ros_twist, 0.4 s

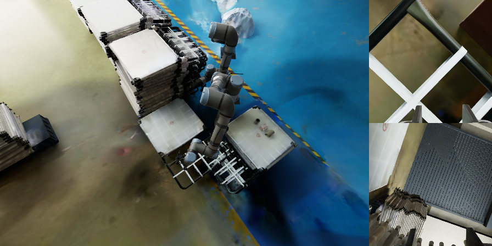R 413 211 570, 76 65 2, -24 26 94, 56. L 384 907 424, 13 -10 -99, -10 -99 8, 47. Camera 388 1268 1934, 2 -45 -89, -100 -7 2

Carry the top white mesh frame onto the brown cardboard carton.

right_twist: {linear: {x: -0.041, y: 0.013, z: -0.222}, angular: {x: 0.23, y: 0.35, z: 0.21}}
right_gripper: {position: 0.055}
left_twist: {linear: {x: 0.060, y: 0.179, z: -0.068}, angular: {x: 0.32, y: -0.05, z: -1.00}}
left_gripper: {position: 0.046}
